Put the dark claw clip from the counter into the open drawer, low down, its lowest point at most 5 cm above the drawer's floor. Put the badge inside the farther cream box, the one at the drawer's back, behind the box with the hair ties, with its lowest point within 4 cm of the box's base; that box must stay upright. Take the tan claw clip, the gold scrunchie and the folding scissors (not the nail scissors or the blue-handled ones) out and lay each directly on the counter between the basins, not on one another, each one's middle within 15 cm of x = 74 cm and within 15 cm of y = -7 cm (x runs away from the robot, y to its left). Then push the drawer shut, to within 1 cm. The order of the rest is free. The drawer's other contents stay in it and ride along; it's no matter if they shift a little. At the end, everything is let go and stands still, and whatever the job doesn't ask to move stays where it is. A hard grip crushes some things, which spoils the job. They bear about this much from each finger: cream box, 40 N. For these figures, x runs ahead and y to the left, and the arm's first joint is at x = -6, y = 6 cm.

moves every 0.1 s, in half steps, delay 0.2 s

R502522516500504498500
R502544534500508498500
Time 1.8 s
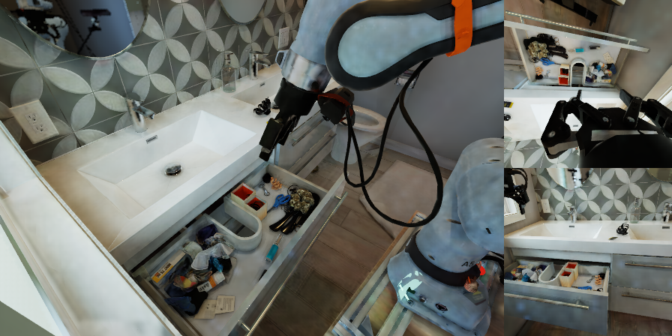C540 R517586365472596499453486413085e639502311

R503580565500516496500
R504608589503520494500
R504630607503524492500
R505640615503526492500
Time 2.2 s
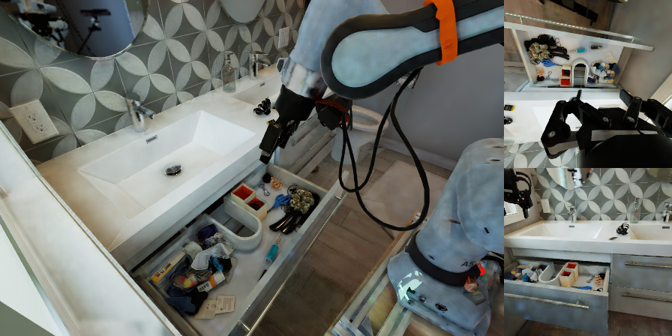C540 R518594371473596501449486415085e634500314

R503644619503526490487
R503644619503526490487
R501644619505526492480
R499646621505526492489
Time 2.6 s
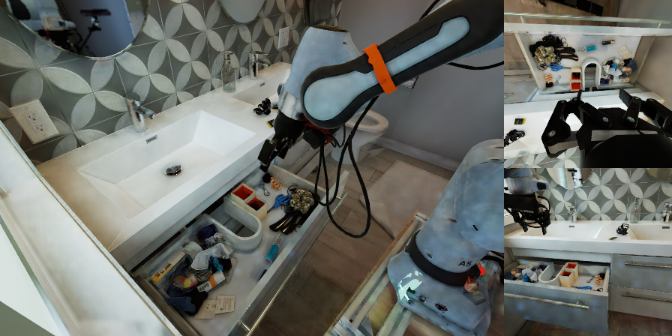C540 R520614386477597505438489422074e619497323

R497644622503526492482
R492644624503526494490
R490646626503524494483
R490648626505524494489
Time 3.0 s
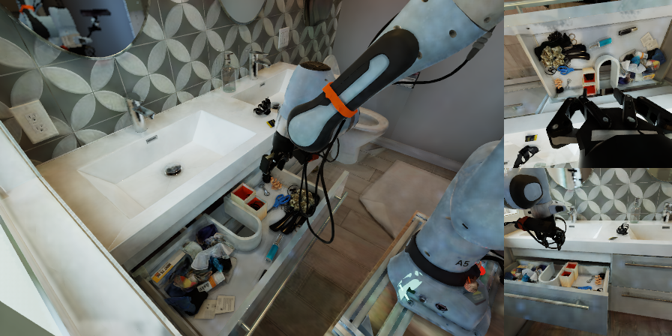C540 R522634401481598510428493431056e602498339

R492650626505524494486
R492652626504526496494
R492652626504526496495
R492654626506526497500
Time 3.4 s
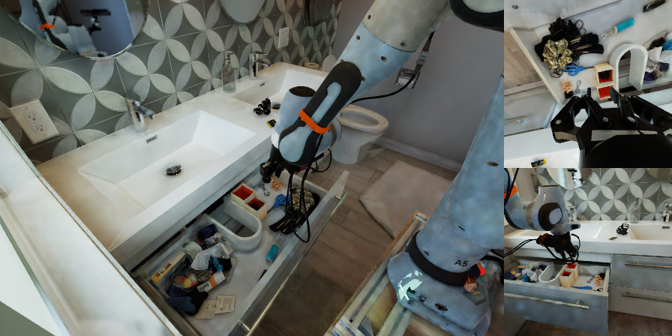C540 R524654417485598513420496440040e586507357

R491654622506524497500
R489654618508522499500
R485640599508518499500
R483626583506514501500
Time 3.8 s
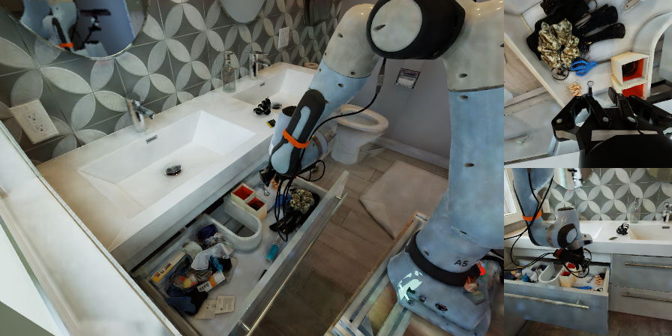C540 R525675433489598517413499450040e573521371

R483586559504510500500
R483548540504506502500
R487520529504504502500
R490502521504504502500
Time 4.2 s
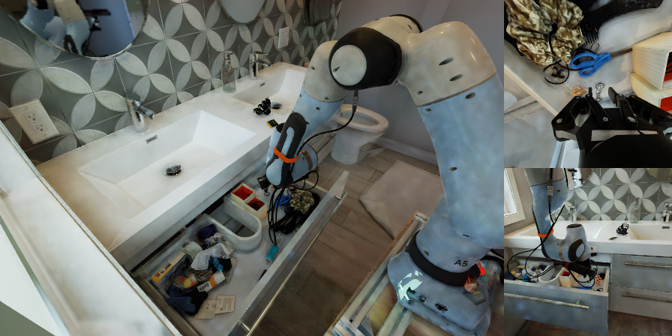C540 R524691440491598519411501454040e565535379

R492496517
R494498515
R497500512
R497502506
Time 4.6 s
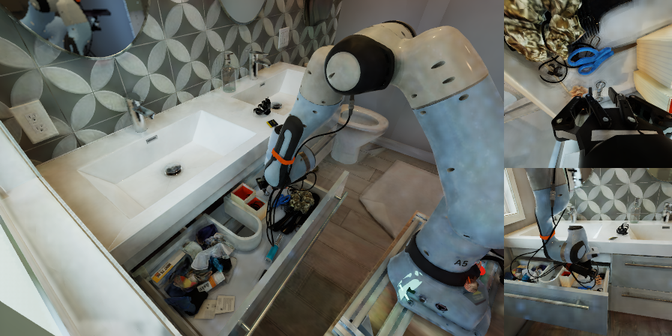C540 R523690442491598520411500455040e565536380

hold
hold
hold
hold
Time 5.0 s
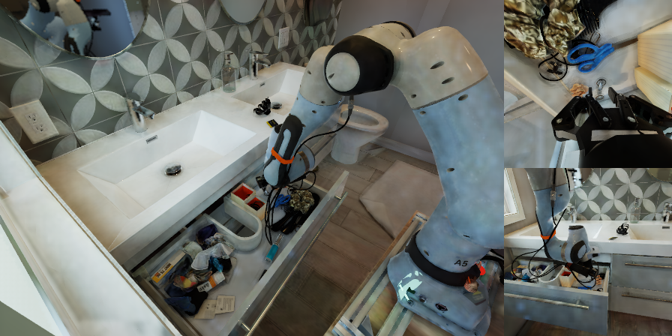C540 R523690443490597520410500456040e565537380

hold
hold
hold
hold
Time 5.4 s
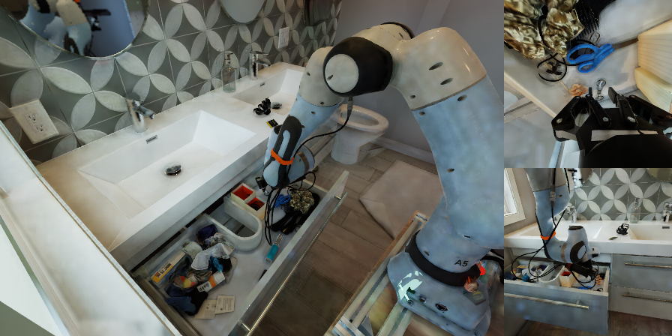C540 R523691443491597520410501456040e564538380

R498504500
R496510502
R492516501
R490520501
R488524503
R488526503
R489526505
R491526505
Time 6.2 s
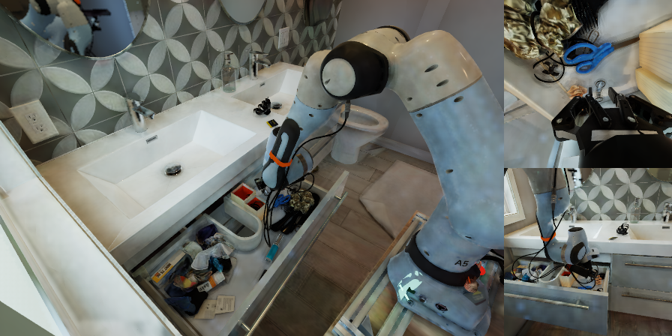C540 R521693443491597520410501456040e563540381

R493524507
R493522507
R493516505
R496510504
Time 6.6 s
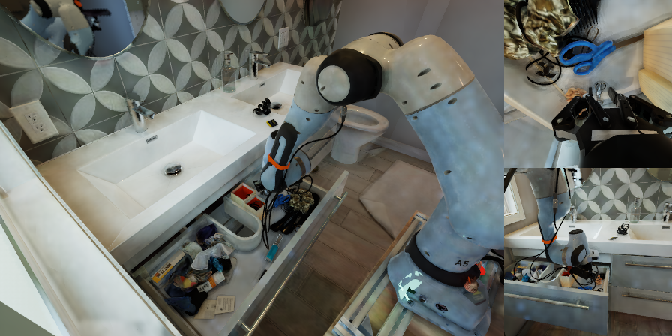C540 R521697444491597520410501456040e562542382

R498510500
R500510498
R500510498
R500510498
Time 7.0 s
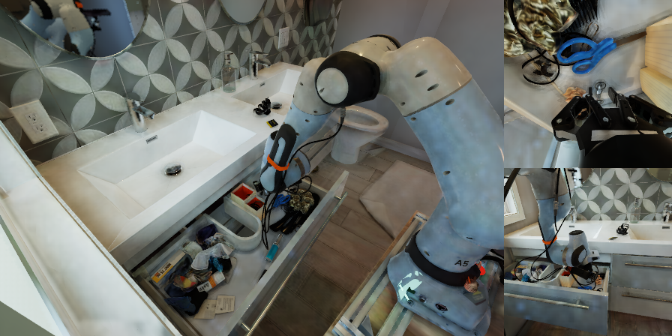C540 R520697444490597521410501456040e561543382

R500510498
R500510498
R500510498
R500510498
R500510498
R500510498
R500510498
R500502500
R502496500
R505496494
R508496487
R508496487
R508498487
R508498487498500500461
R508498487498500500461
R509498487498500500463
R513498487498500500472
R500500500500500500480
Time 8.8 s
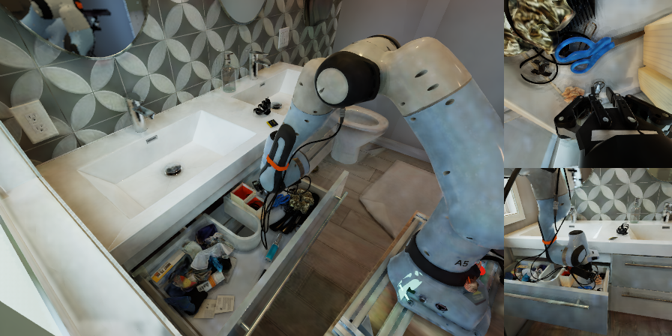C540 R519697444490597521410500456021e561543382

R500500500500500500480
R500500500500500500480
hold
R500494500500500500514
R500486500
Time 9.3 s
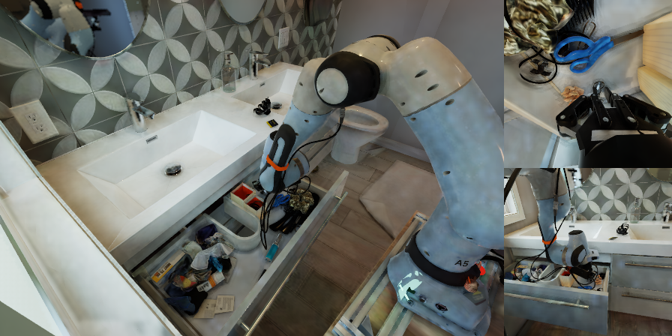C540 R519697444489597521410500456021e561543382

R498476504509496495510
R495464506517492492500
R493464505517492492500
R494470497511496495500
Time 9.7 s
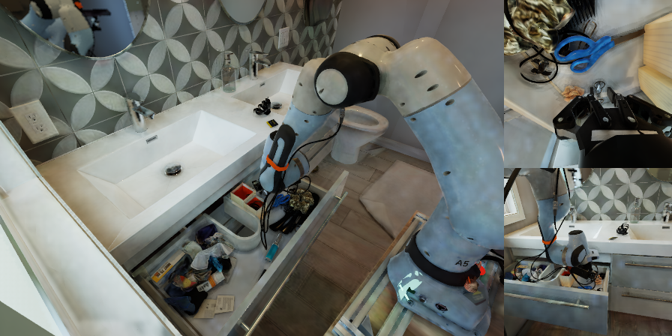C540 R519696445491597524411503455032e560543380

R501478494506498499500
R510484497
R516484500
R514484500
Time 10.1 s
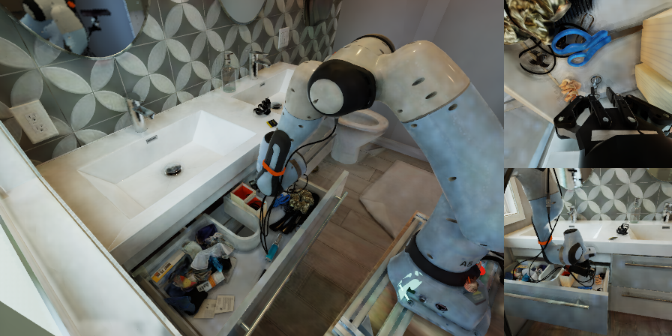C540 R516694445492596528412506453030e556543375

R508486497
R503486494
R501486492
R499486494
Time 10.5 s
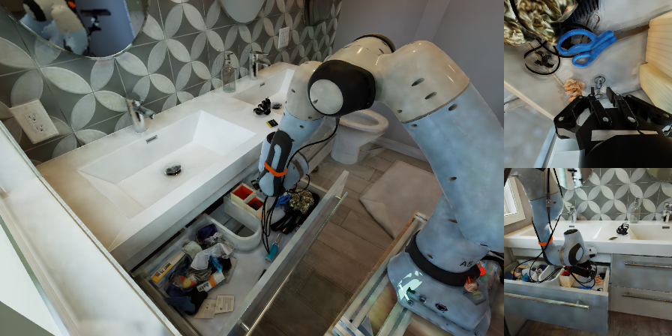C540 R518694446492595529412507453030e556543375

R499490494
R500494496
hold
hold
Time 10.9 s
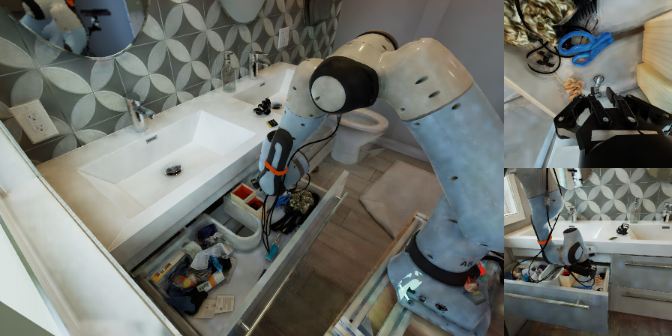C540 R518692445492595529412506453030e556541375

R500504500
R500504502
R500504502
R500504502
R500504502
R500504502
R500504502
R497510506500500502500
R495514508499498506500
R493520511499498506500
R491526513501498508500
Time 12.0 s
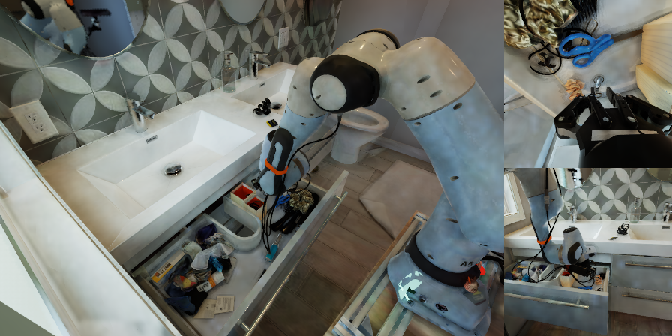C540 R519692445492595529412506453030e557541375

R488528517501498506500
R486530517503498506500
R485524512503498506500
R485518510503498506500
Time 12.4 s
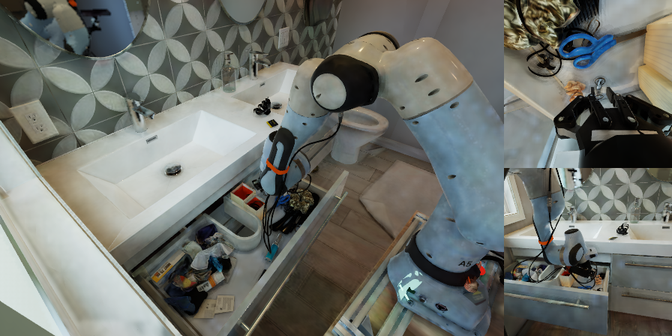C540 R519694445491596528412505453030e557542377

R485512510503498506500
R487508511503498506500
R487508511
R489508509
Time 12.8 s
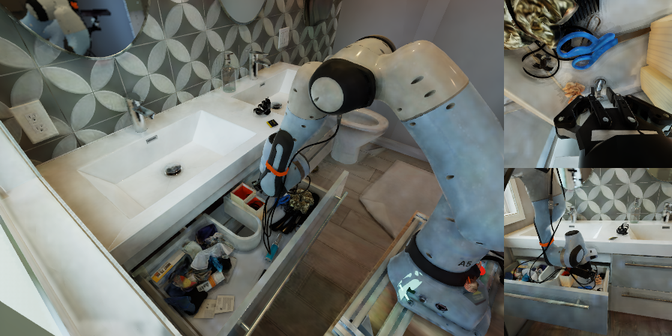C540 R519695446491596528412505453030e557544378

R491508507
R495508506
R498504504
hold
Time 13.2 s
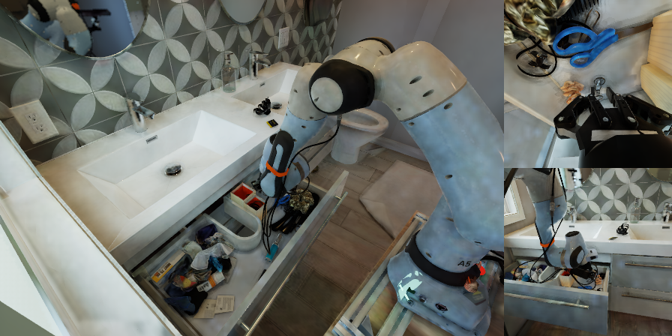C540 R517696447488595529412503453030e558545379

hold
hold
hold
hold
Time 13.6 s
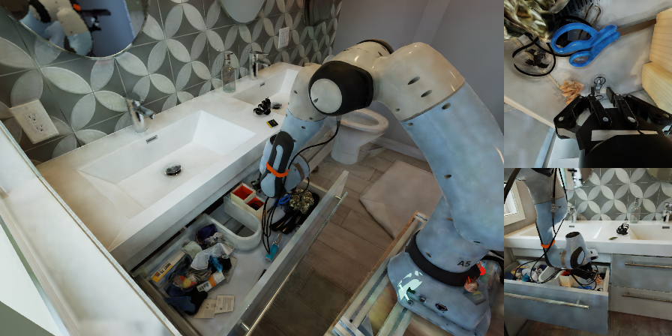C540 R517696447488595529412503453030e558546379

R500498498
R500496498
R500496498498500498470
R500496498498500498470
R502496498498500498472
R502496496498502498479
R502496496498502498479
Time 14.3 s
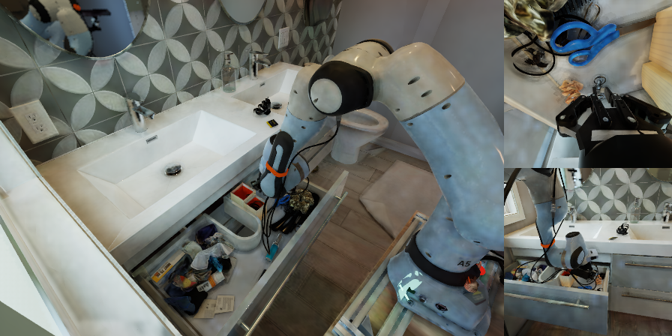C540 R517696447487595529412503452022e558546379

R502496496498502498479
R502496496
R502496496
R502496496
R504496498
R509474491
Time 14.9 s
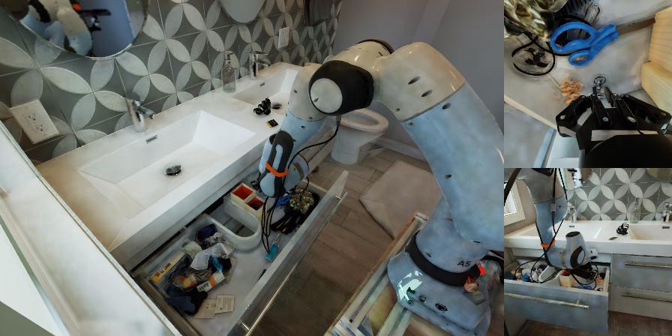C540 R517696447488595529412503452022e558545379

R514450483
R521420474
R526396463
R524412466
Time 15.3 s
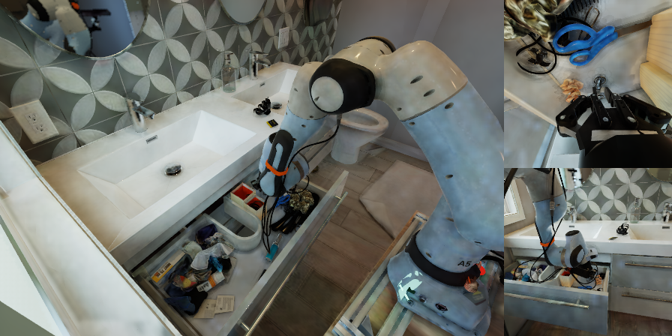C540 R517691446489595529412504452022e559540377

R521438472
R516466480
R513488487
R511496493
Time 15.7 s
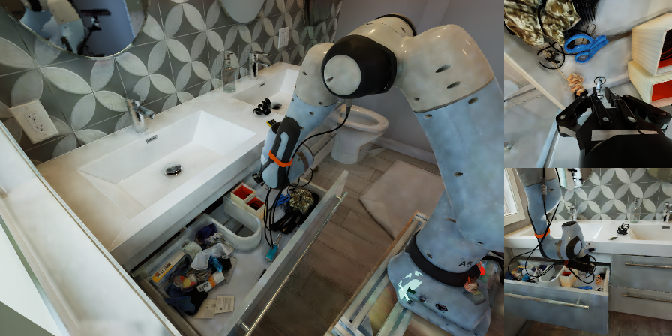C540 R519682443489595529412504452022e561533373

R508498497
R504496498
R500494500
R498494502
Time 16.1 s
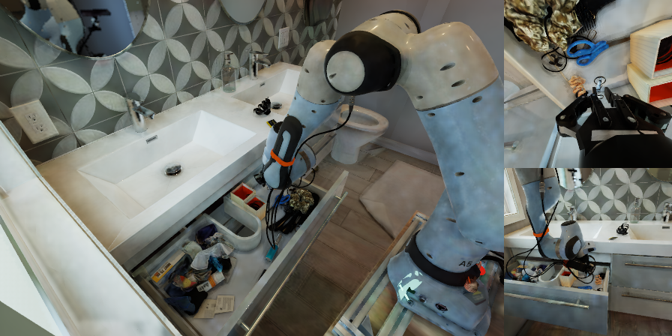C540 R521683442489595528412504453022e562532373

R498494502
R498498502
hold
hold
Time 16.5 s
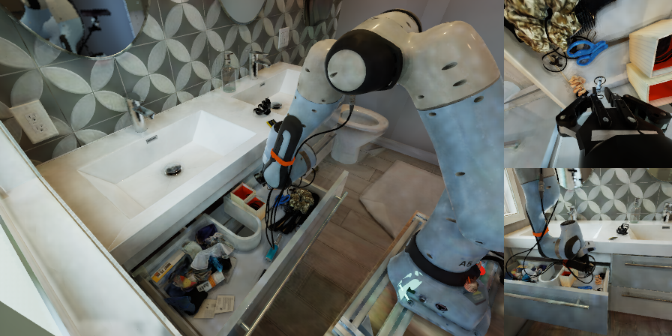C540 R520682442489595528412504453022e562532373

hold
hold
hold
R507472495500494500490
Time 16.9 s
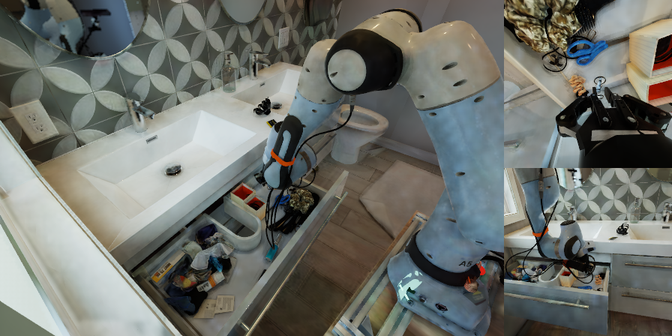C540 R520681442488595529412504453022e563529372

R513444487500490498490
R526396483498478496490
R538358480497466494490
R549330479495452491490
R557314480493444489490
R554308486495440491490
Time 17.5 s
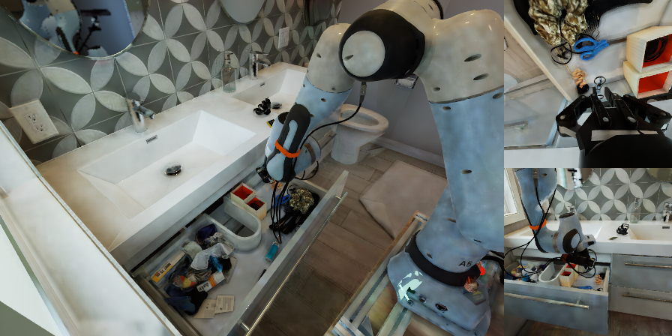C540 R522667442486595528418505443022e571521368

R551308492495438491490
R534312506497440492490
R516320518497442492490
R480350550496442496490
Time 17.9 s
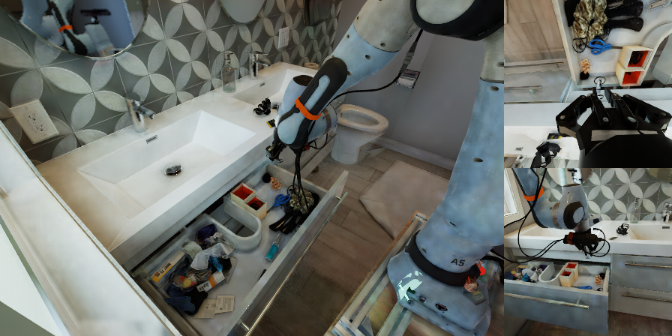C540 R528640442482596522438506422022e590506360

R451378581496440498490
R427434617494438499490
R412480641494434501490
R406528655493434505490
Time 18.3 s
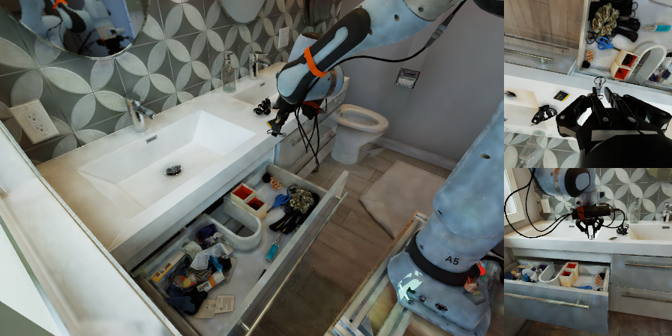C540 R525618449478596516463507408022e597502356

R404560662491436507490
R415572646493446507490
R426570627493454507490
R443558598495466508490
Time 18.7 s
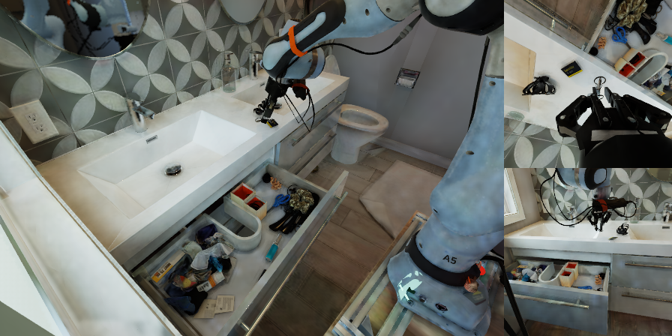C540 R514620467473596507493506400022e591511370

R455544576495474508490
R468532555495484506490
R479524540495490506490
R487514529496494504490
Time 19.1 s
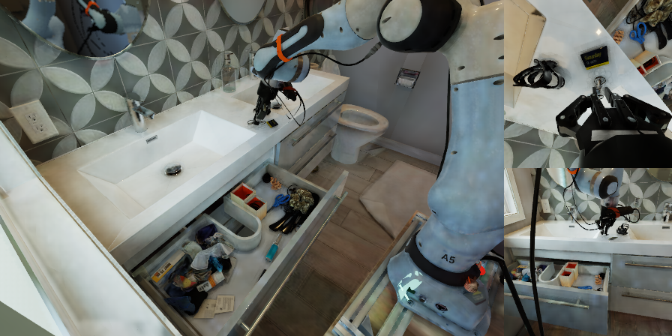C540 R508629477470595502507505400022e587521383

R491508523496496504490
R494502517498496504514
R496500516498496502514
R498500514498498502514
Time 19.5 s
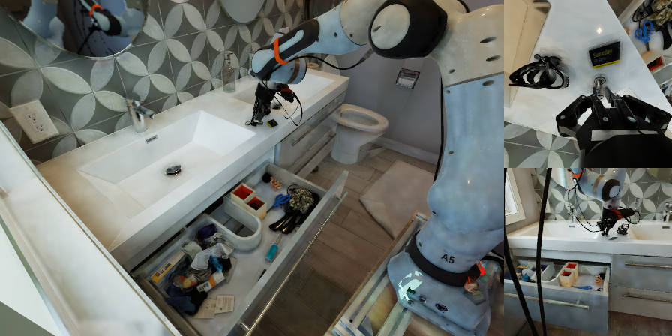C540 R506631479470595502509504400022e586525385

R498502514496498502508
R500502514
R501504512
R499504508
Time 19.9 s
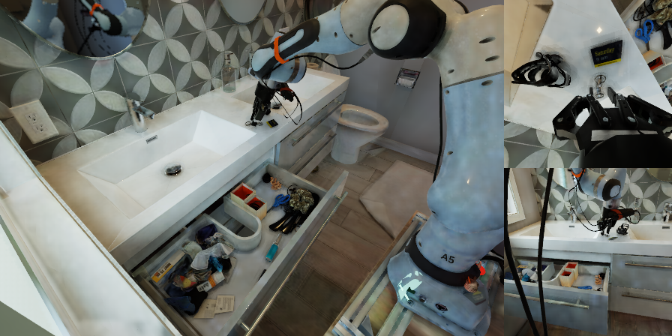C540 R506630480469595500510503401036e586526387

R498504502
hold
hold
hold
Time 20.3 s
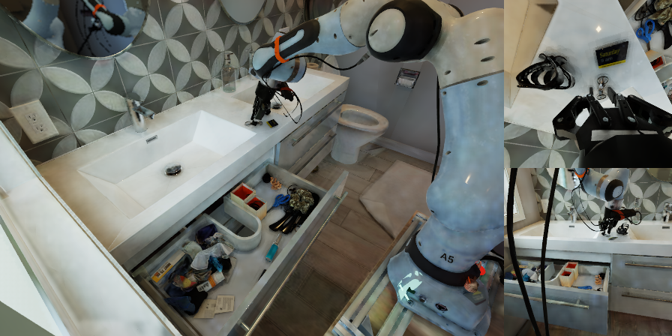C540 R506631481468595499510502401036e586527388

R504498498
R504498498
R504498498
R504498498
R504498498
R504498498
R504498498
R504498498
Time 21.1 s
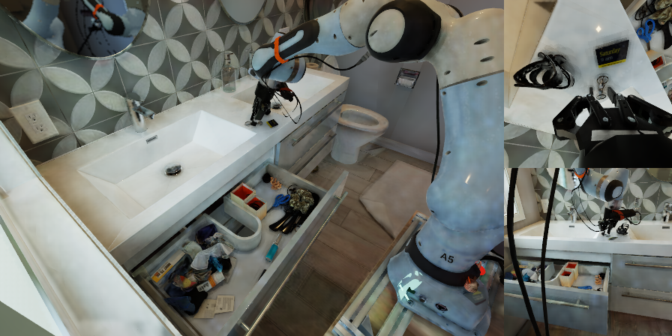C540 R506631481468595499510503401036e586527388

R502498498
R502498498
R502498498
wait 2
R502500498
R502502496
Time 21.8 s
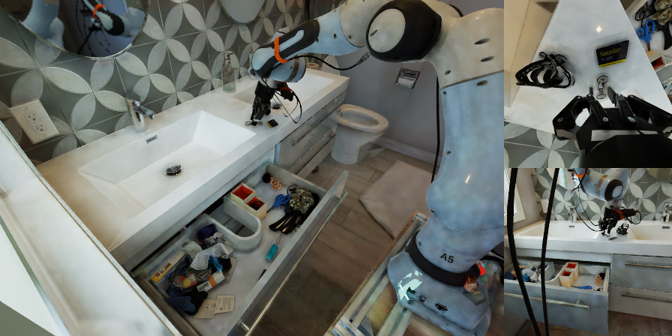C540 R506630481469595500510503401036e586527388

R502502496
R511486493512488497500
R519470490527476495500
R526464483547454489500
R529464473562438485500
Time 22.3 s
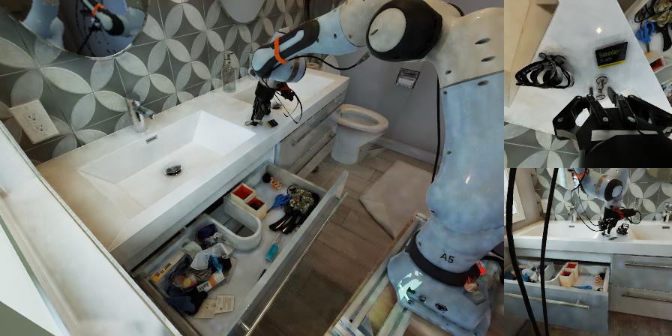C540 R507630481470595502514506401036e587525386

R532472461571426476506
R538480452574420470506
R549482441572418464512
R558482434569416459507
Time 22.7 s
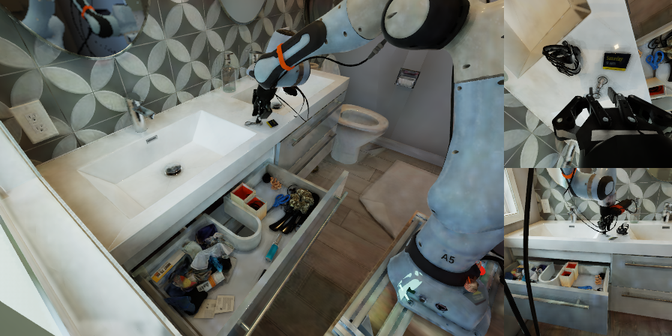C540 R510625479477594525546533418042e588517377

R566476433559412454511
R570472433552408449505
R560470446544408449505
R551470459542412446500
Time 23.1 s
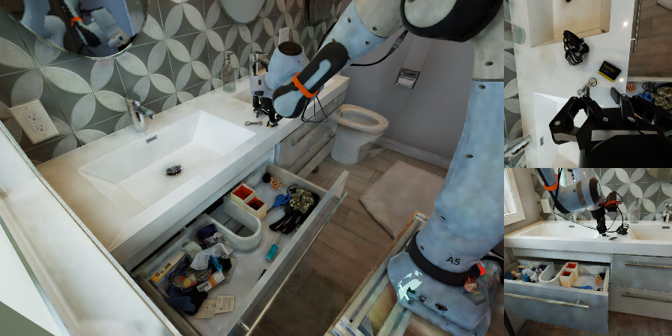C540 R519624471484587546583538458055e589509367

R537478472538416446500
R528484481536420446500
R515496492530430451500
R506506503525440456500
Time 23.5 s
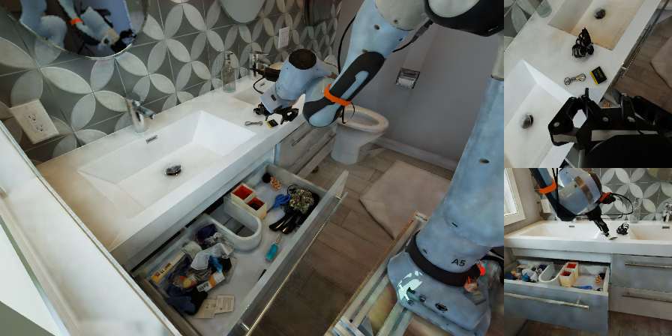C540 R528620467487581558599513504055e592505360

R495508506515460473500
R487506507509476487500
R481504508504488496500
R479502510502492500500
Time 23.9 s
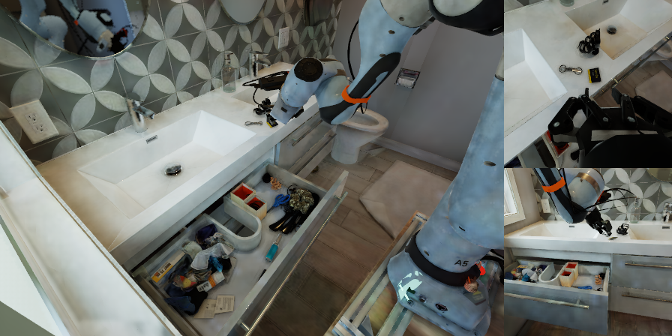C540 R532621466488577563596493527055e593504359

R477502510
R479502510
R479504508
R485508506
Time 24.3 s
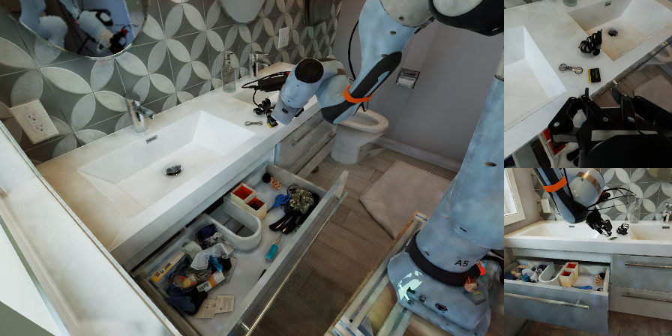C540 R531620466487576563596492529055e592504359

R491508505
R496506504
hold
hold
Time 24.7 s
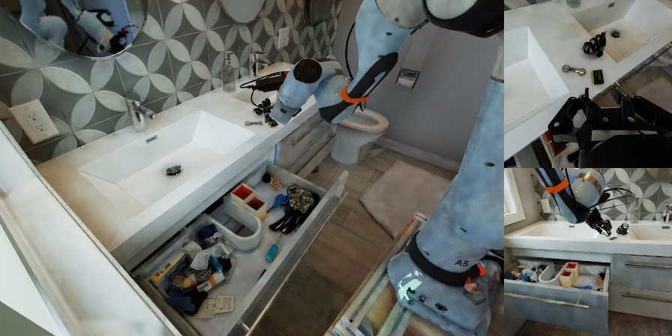C540 R529621467486576563595493530055e591505360

hold
R502498498
R502498498
R502498498
R502498498
R502498498
R502498498
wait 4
R496510516
R492524535
R489536547
R484548555
